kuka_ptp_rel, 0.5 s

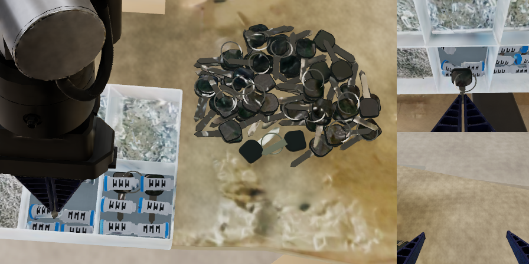R joints -23 -39 -9 -105 -46 66 -96, 542 -318 146, 80 21 -57, 26 -96 1, 103. L joints -80 46 -71 -90 101 93 27, 290 110 78, -34 0 -94, 1 -100 -1, 5. Camera 151 7 854, 27 -4 -96, 5 -100 6

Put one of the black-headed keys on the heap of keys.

L: PTP_REL {A1 -1.00, A2 2.42, A3 0.18, A4 -5.78, A5 -1.46, A6 -1.79, A7 -3.55}
L: GRIP(0.0)
